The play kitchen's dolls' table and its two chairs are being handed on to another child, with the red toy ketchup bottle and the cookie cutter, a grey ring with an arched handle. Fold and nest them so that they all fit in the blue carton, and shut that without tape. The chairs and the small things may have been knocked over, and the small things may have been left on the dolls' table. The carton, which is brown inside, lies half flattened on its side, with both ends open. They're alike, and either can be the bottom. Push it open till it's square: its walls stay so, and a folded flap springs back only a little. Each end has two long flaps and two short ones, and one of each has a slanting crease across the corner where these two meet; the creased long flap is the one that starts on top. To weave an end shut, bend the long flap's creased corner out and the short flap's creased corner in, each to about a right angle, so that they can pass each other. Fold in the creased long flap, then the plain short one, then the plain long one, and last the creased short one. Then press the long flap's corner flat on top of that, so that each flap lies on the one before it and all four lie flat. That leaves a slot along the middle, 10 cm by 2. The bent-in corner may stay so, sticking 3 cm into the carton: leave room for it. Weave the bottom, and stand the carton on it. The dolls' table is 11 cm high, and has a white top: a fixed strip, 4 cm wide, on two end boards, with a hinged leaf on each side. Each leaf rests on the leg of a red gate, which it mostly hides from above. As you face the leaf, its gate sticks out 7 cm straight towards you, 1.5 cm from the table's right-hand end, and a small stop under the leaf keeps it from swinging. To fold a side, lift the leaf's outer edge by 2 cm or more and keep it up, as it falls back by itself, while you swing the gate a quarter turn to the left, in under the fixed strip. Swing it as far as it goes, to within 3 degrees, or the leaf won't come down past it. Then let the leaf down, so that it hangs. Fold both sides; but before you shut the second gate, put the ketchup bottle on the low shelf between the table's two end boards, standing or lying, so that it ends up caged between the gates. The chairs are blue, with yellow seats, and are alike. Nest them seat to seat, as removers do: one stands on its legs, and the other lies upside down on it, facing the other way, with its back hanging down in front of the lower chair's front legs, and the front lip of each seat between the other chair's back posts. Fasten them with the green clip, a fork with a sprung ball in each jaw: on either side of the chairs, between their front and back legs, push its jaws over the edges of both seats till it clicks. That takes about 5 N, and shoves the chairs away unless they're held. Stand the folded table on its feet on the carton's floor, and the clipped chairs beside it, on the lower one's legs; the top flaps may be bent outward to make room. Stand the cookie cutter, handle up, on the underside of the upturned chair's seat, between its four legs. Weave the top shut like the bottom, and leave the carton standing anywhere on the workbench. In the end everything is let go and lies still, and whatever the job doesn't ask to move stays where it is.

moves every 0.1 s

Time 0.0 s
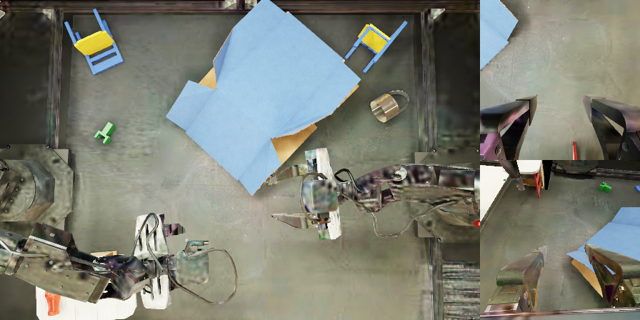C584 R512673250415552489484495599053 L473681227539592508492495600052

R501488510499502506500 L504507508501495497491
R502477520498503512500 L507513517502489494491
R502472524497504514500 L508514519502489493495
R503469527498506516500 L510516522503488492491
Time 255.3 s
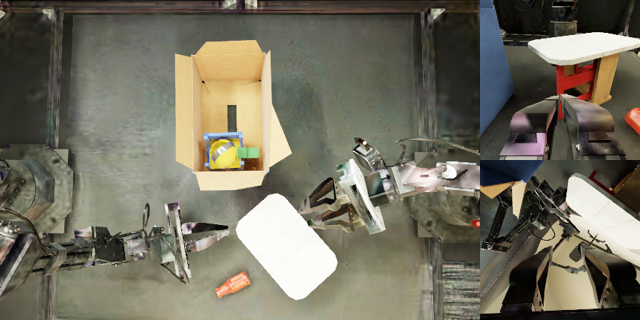C584 R526662243414543473550562440035 L493695234598513517483500599000

R517514516479509493500
R517514515479510493500
R516514514479510494500
R515514514479510494500
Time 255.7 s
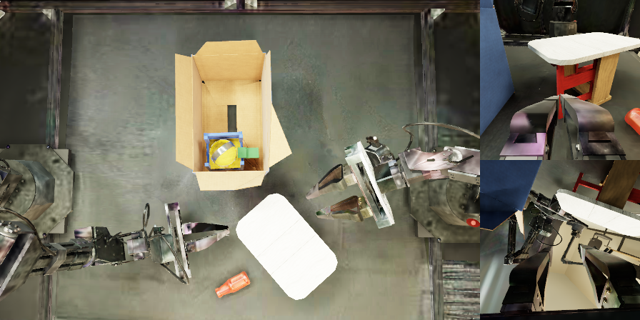C584 R530666248414543472546542422035 L493695234598513517483500599000

R515513514478511494500
R515513513477511494500
R514514511477510494500
R512514510477509493500
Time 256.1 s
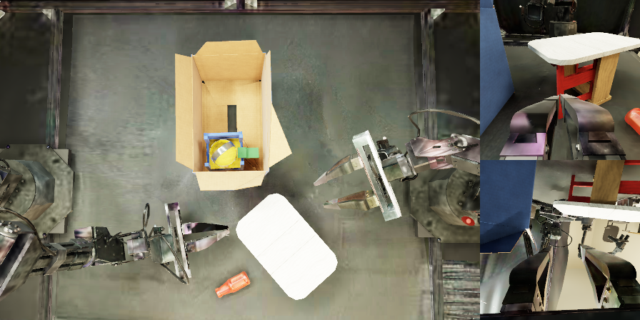C584 R534668252414541471539517409035 L493695234598513517483500599000

R510514509476508493500
R509513507476507493496
R509513506476507493500
R508513504476506492500
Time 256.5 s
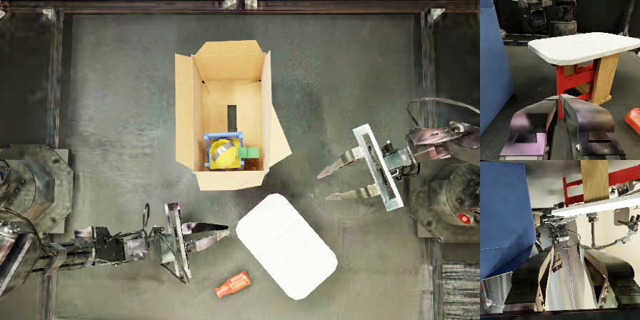C584 R536671255415540466532490406032 L493695234598513517483500599000

R506512504476506492500
R505512502475505492500
R503510503475505493500
R501508503476504493500
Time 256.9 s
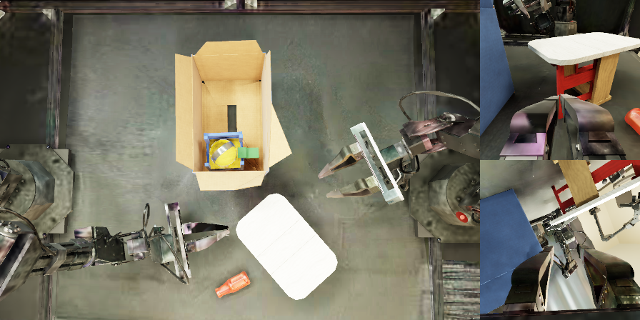C584 R537675256417538459526461412032 L493695234598513517483500599000

R499507503476504493500
R498506502476503493500
R498506501476502493500
R497506500476502493500
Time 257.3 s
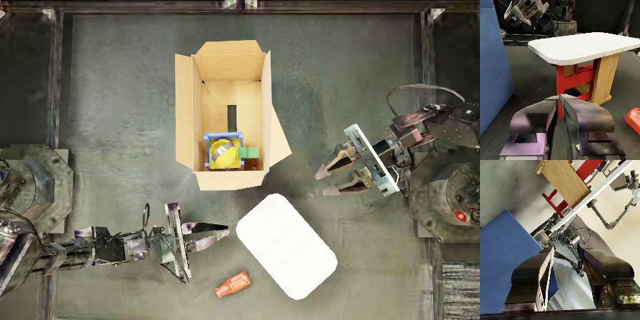C584 R536678256420534450519436425032 L493695234598513517483500599000

R496506499476501493500
R494505498476500493500
R494505498475500493500
R493505497476499493500
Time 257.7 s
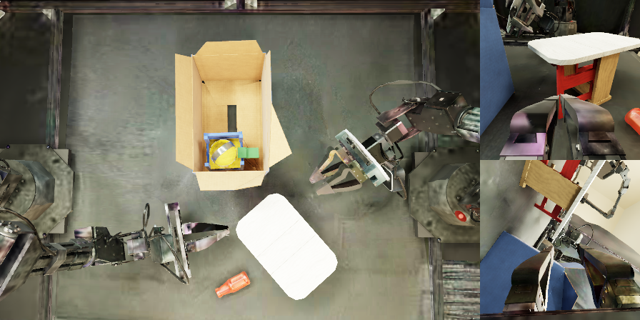C584 R534681255424527441513417446032 L493695234598513517483500599000

R492504496476498493500
R491504494476497493500
R491504492476496493500
R491504492477495494500
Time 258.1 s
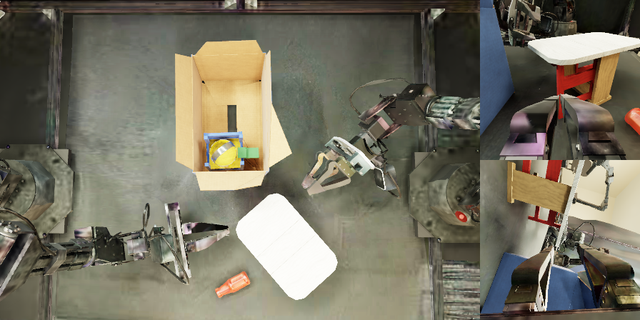C584 R530683253429516431507405470032 L493695234598513517483500599000

R491502493480495495500
R493501493483496495500
R494500494486496496500
R495500495487496496500
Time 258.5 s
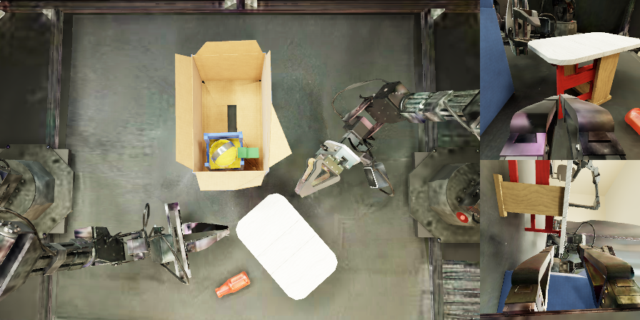C584 R527685252435507425503401487032 L493695234598513517483500599000

R495500495488496496500
R496500495488496496500
R497499496491498497500
R500497497494499498500
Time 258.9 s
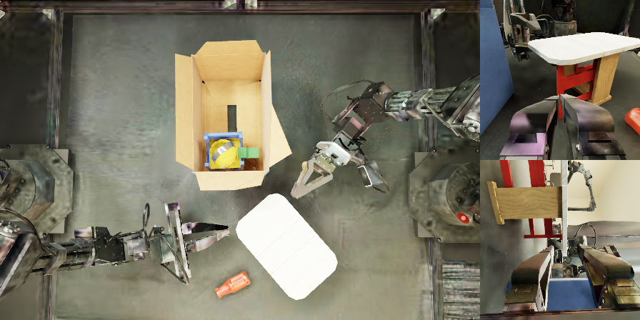C584 R525686250438502421500400497032 L493695234598513517483500599000

R501497498496500498500
R501496498497500498500
R501496499497501499500
R502496499
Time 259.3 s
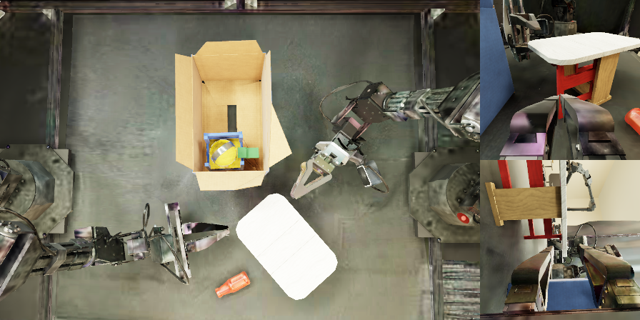C584 R525686250439501421500400498032 L493695234598513517483500599000

R502497499
R502498499
R502498499
R501498500
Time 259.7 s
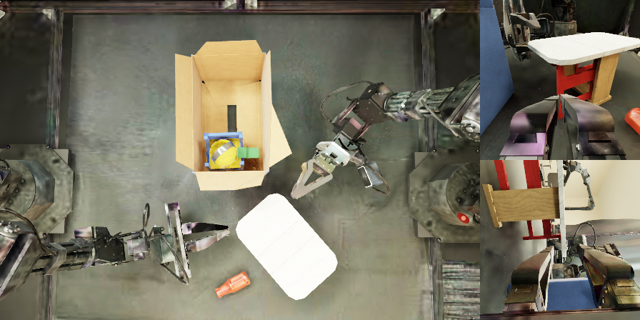C584 R525685250438500421499400500032 L493695234598513517483500599000

hold
hold
hold
R493500492 L506500496
R486501484501500500500 L512499490
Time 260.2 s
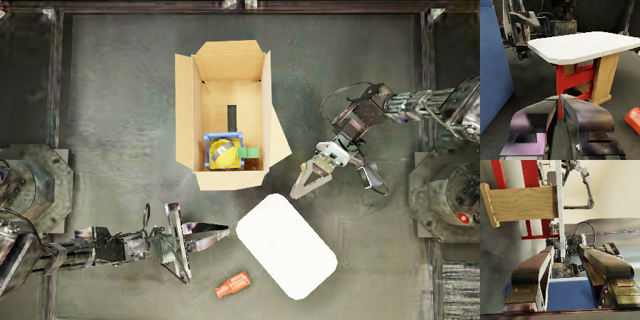C584 R524685249437500422499400500032 L494695234598514517483500598000

R482502476 L517499487
R481503475502500500500 L519500485
R487502484 L513502489
R493501493 L507502493
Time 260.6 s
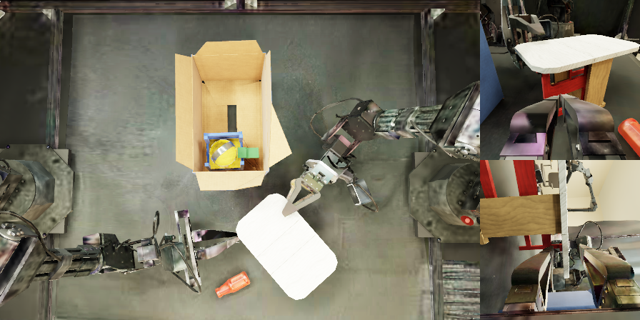C584 R519686241438501422499400500032 L498694231598513517482500598000

R497501500 L504502496
R498501502 L503501497
R498500501501500500475 L503501498
R498500501501500500475 L503501497
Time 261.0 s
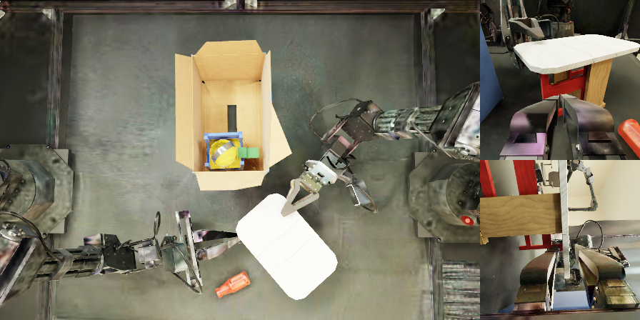C584 R519686241437501422498400499013 L499694231598513518482500598000

R499500501501500501488 L502501498
L501501498
hold
hold
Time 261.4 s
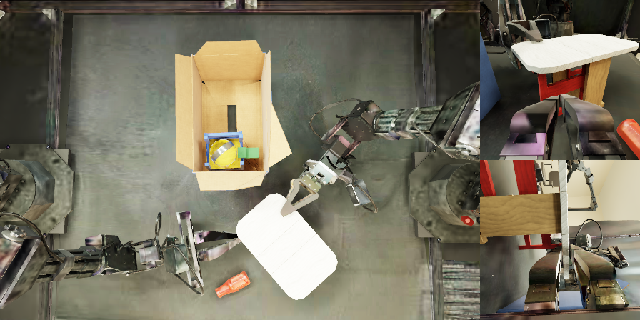C584 R519685242438502422499400499007 L499695230598513517483500598000

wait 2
R500498500506500505500
R500496499512500510500
R501495499516500513500
R502495498517500514500
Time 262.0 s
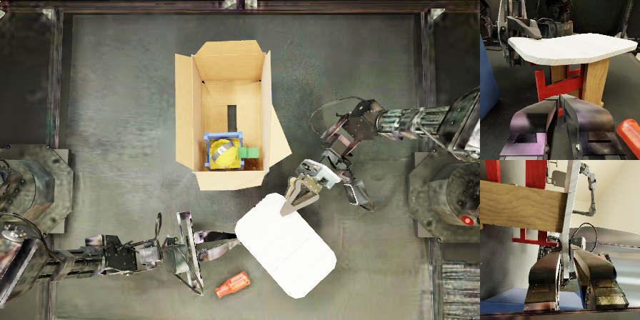C584 R518684242437505422513402484007 L499695230598513517483500598000

R503495496517500514500
R504495496517500513500
R505495495517500513500
R505496495517500513500
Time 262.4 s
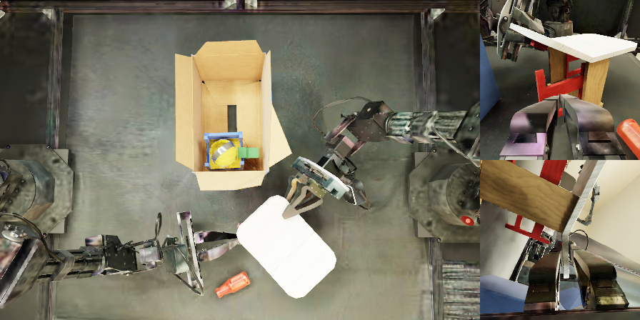C584 R519682241436509424532413463007 L499695230598513517483500598000

R505496495517500513500
R505496494517500513500
R506496494517500513500
R506497494516500513500
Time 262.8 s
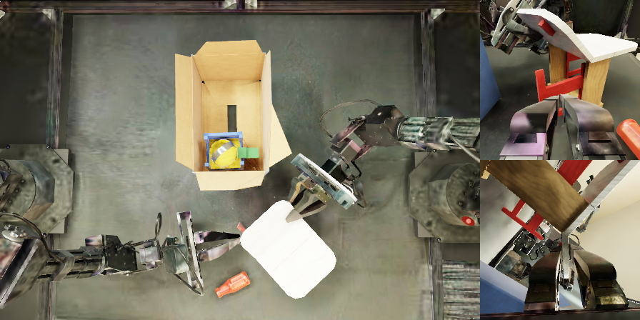C584 R520681240434514426546430445007 L499695230598513517483500598000

R505498496510500508500 L507500506
R503499498503500503500 L515500512
R503500498 L521500517
R503501498 L523501519
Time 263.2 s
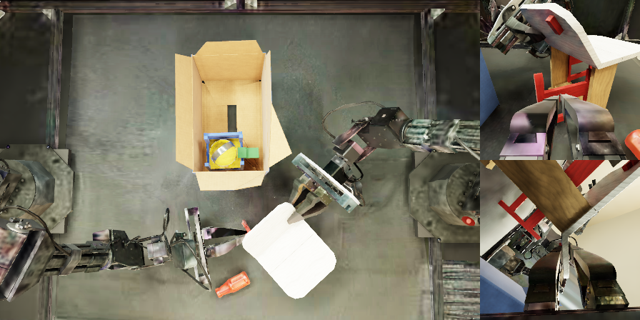C584 R520680239433515427550436441007 L504694233598513517483500599000

R503501498 L525501514
R503501498 L526500510
R502501498 L527500505
R501501499 L527501501
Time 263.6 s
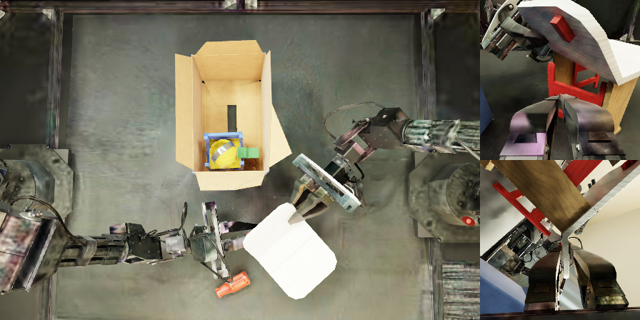C584 R521680239433514427550436442007 L513695235598513517483499599000

L523500498
L519499496
L515499495
L514498492
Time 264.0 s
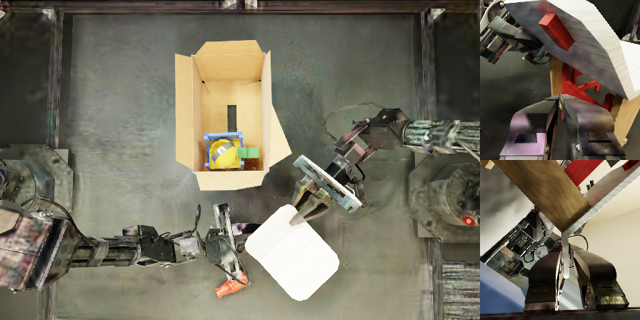C584 R521680238434514426551436443007 L518696234597514518482499598000

R499500502 L510498493
R498500503 L506496493
R498500503 L504496493
R498500503 L504496493
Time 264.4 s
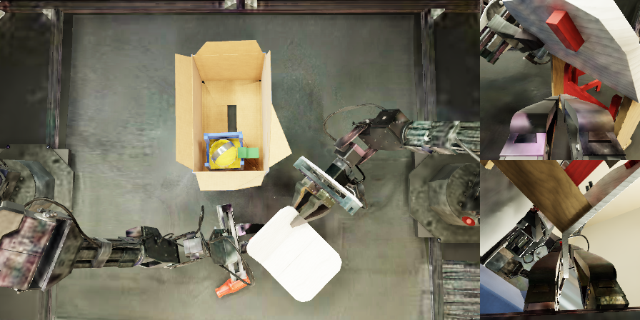C584 R522680238435514426551435443008 L520696234597514519481499598000

R498500503 L492495501
R498500503 L480495509
R499500502 L473494515
L474491518
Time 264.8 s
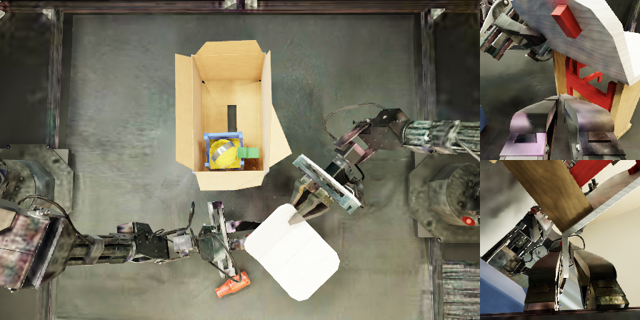C584 R521680239433514427549435442008 L514696236598514517483498599000

L478492520
L486493514
L488494511
L488495510
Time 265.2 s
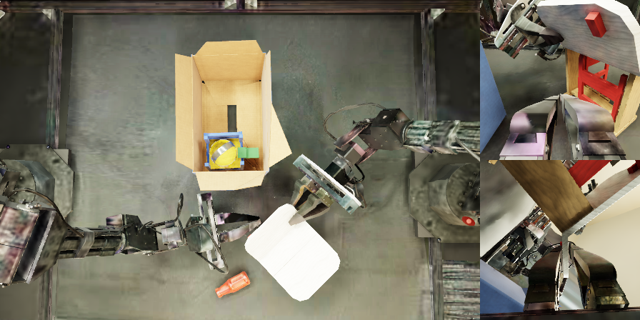C584 R521680239433514427550435442008 L509695239598514516484498599000

L488495511
L490495511
L491495510
L491495510
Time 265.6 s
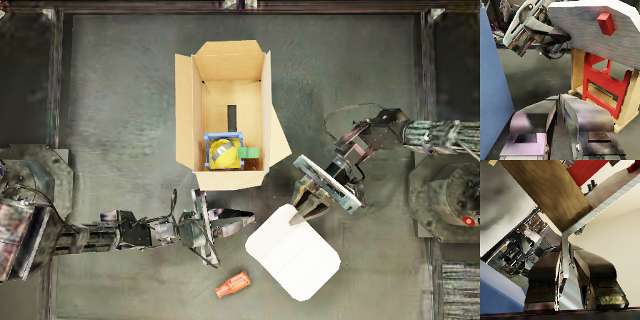C584 R521680239434514427550435442008 L506695242598514516484498599000

L491495510
L491496510
L493496508
L496497506
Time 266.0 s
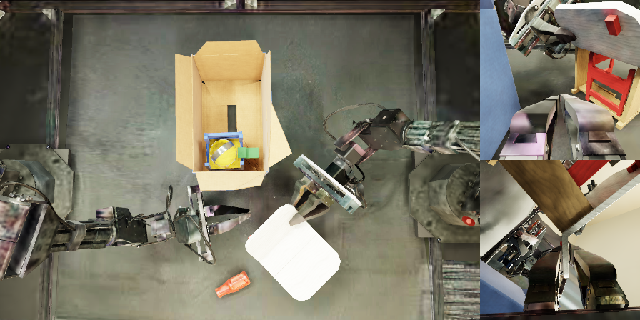C584 R521680239434514427550435442008 L504695243598514516484498599000

L497497504
L498497504
L498497504
L498497504
L498497504
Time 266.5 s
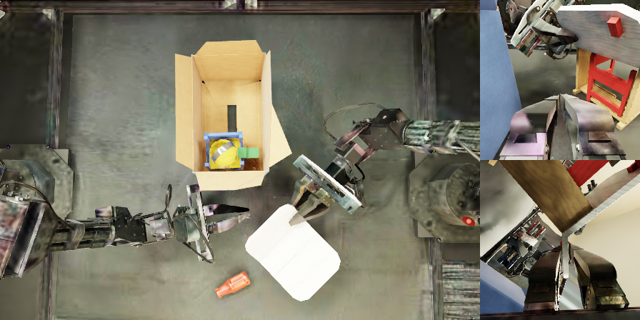C584 R521680239434514427550435442008 L504694244598513517483499599000

L498499503
L499499502
hold
hold
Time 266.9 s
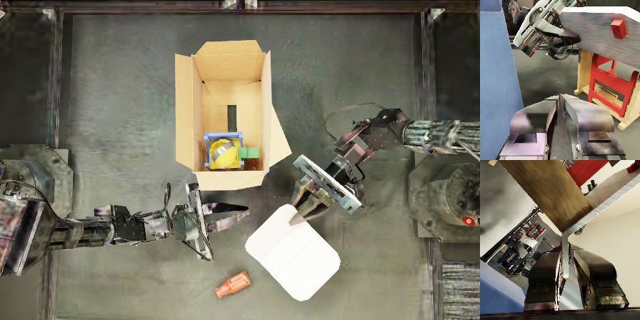C584 R521680239434514427550435442008 L503694244598513517483499599000

hold
R499501501496500496500 L493486497501500500500
R499501502493500493500 L485475495503500501500
R498502502490500491500 L481466492505500502500
R499502502492500494500 L486478491504501502500
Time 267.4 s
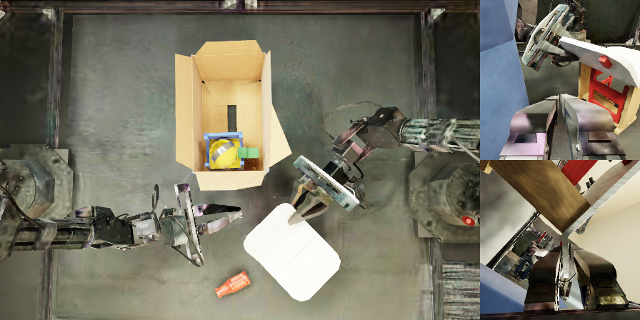C584 R521681239435514426545428447008 L499685244597513518482496598000

R498502503490501492500 L483486487509500504514
R498502503486501489500 L478489483516499505507
R498504503484500487500 L475489477520499506505
R498504504483500487500 L474491476521499507500
